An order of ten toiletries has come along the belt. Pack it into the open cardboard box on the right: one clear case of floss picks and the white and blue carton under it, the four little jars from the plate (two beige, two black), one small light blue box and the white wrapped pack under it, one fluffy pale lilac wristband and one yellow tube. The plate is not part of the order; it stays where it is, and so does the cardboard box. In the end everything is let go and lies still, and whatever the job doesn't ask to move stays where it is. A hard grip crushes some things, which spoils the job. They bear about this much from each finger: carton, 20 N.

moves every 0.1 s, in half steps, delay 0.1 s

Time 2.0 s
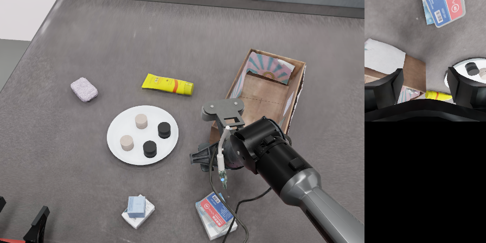C554 R516652334491591541402498482071 L418648306519510598402494520086

R444454542506494497500
R442454538508494499494
R441452534510494501500
R441450530510492501495
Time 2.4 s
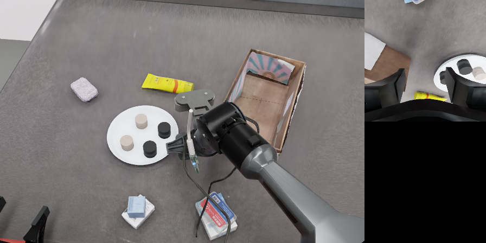C554 R503656342491592538402499478064 L418648306519510598402494520086

R441448528512492503500
R438446527512492503500
R438444525515490504500
R442440520515492504500
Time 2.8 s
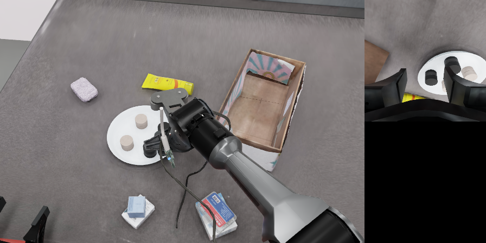C554 R491662347489592537404499473061 L418648306519510598402494520086

R451434515515492504500
R459426512515494504500
R481416508515496504500
R488412505515498504500
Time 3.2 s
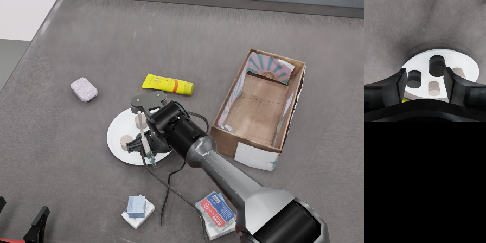C554 R480667349486592537405499468061 L418648306519510598402494520086

R490410505515498506500
R490408505515498506500
R490408505515498506500
R490406503517498506500
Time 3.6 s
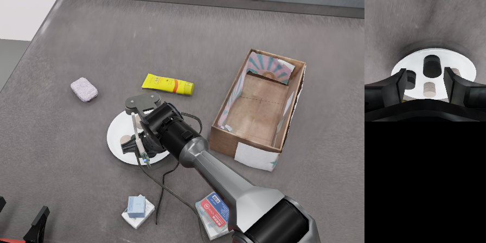C554 R477669350486592537406499467061 L418648306519510598402494520086

R492404503517498506500
R492402505517498506500
R491400507517498508500
R497398508517500508500
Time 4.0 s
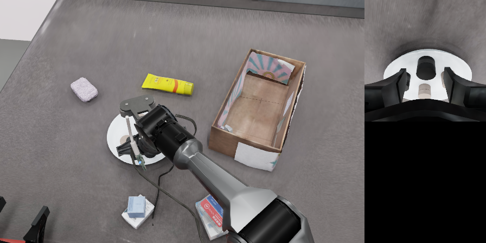C554 R474670350485592537406499465061 L418648306519510598402494520086

R503396506515500506500
R507394505515500506500
R509394505515500506500
R510396501515500506500
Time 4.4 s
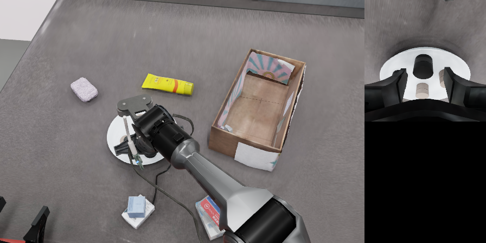C554 R473670351485591537406499465061 L418648306519510598402494520086

R510396501515500506500
R510404501515500506500
R506418501513500505500
R504446502508500503500
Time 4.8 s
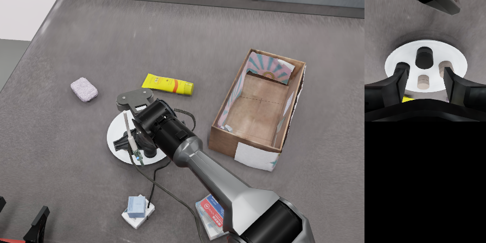C554 R474663351484590541406499465061 L418648306519510598402494520086

R502474500
R500494500
hold
hold
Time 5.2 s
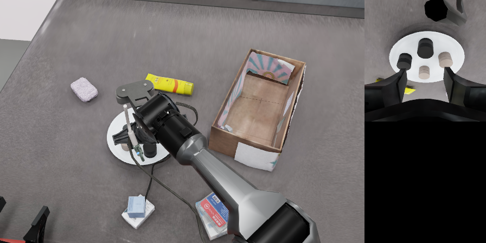C554 R474658351483589543406499465061 L418648306519510598402494520086

R496522500
R494542501498498498500
R492560503
R492568505498500498500
R492570505
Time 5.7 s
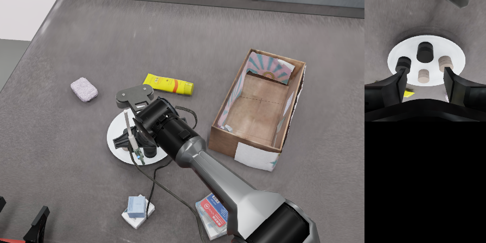C554 R474662351483589542407499464061 L418648306519510598402494520086

R494568505
R494556505
R496544504
R496532502498500500495
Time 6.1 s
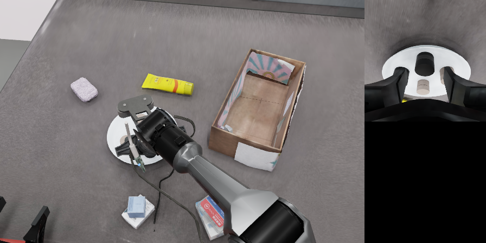C554 R473670351484589542407500464061 L418648306519510598402494520086

R498524502498500500495
R498520500498502500491
R498518500498500500491
R498516500498500502491
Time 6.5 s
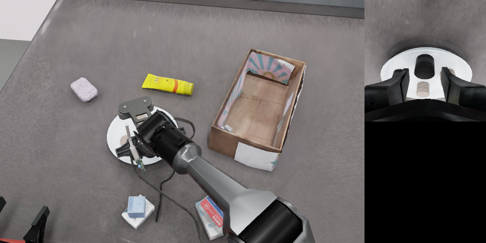C554 R473671351484589542407500464050 L418648306519510598402494520086

R498518502498500500491
R498516500498500500491
R498510498498500500491
R498504500500500502491
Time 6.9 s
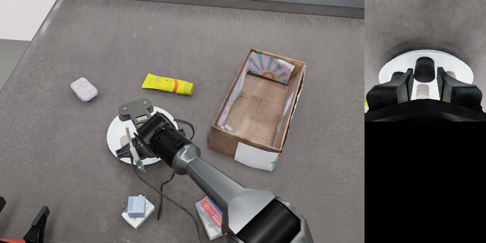C554 R473673351484590541407500464037 L418648306519510598402494520086

R498500500500500502492
R500500498500500500495
R500500498498502500495
R502482498498502500505
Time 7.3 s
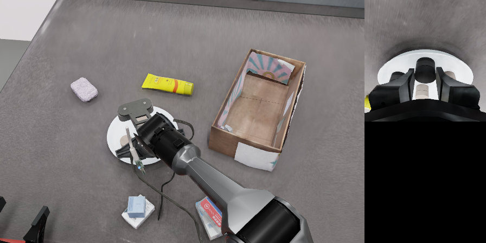C554 R473673351484589542407500464035 L418648306519510598402494520086

R504462498
R508432497500500500500
R512408501502496500500
R529394507502494500500
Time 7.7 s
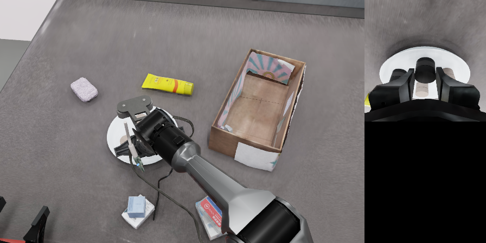C554 R473669351484590540407499464035 L418648306519510598402494520086

R544384513502492500500
R554396516504492502500
R558414516506492501500
R539444510506494501500
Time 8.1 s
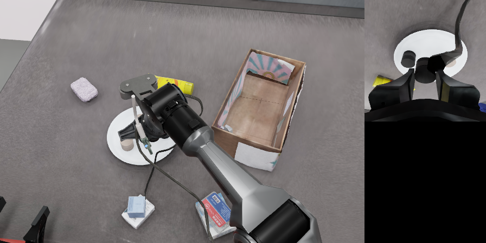C554 R478654353481590540409499459035 L418648306519510598402494520086

R521464506
R508478501
R506482499
R506482499
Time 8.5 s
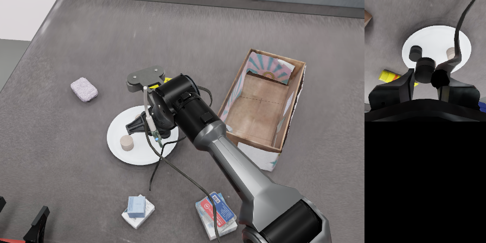C554 R481651354480589541410500457035 L418648306519510598402494520086

R506484499
R506484499
R504488502
R502494502
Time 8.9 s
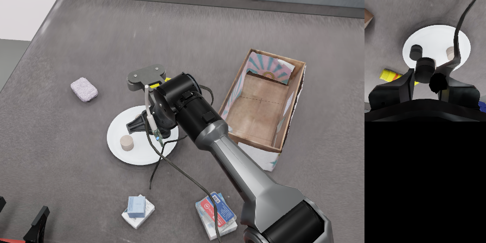C554 R481649354480589541410500457035 L418648306519510598402494520086

hold
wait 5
R521494508
R544490515500496500500
R565484521500492500500
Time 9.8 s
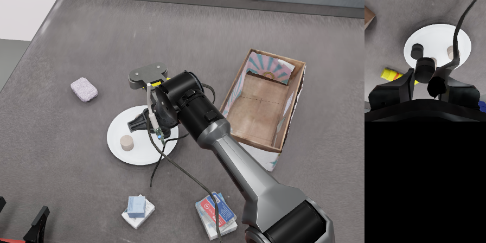C554 R483648355479589541410499457035 L418648306519510598402494520086

R575484524500490498500
R577488524500486498500
R575492520500484498500
R571492521502484500500
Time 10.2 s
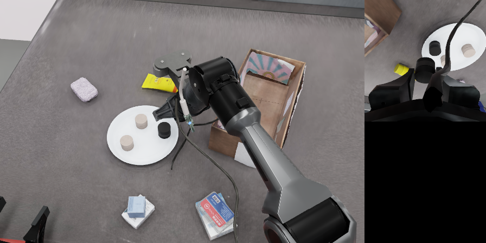C554 R496644360477588542412500452035 L418648306519510598402494520086

R571490521504484500500
R569490521504484502500
R567488521506484501500
R567492521506484501500
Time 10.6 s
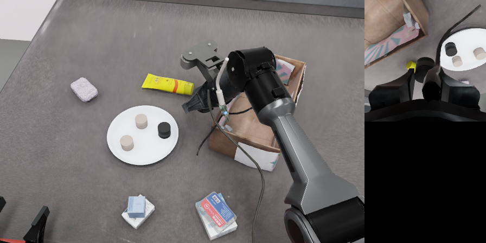C554 R509641365474587543417502445035 L418648306519510598402494520086

R565494521508484501500
R565502523506484501500
R565506525506484501500
R563518525506484501500
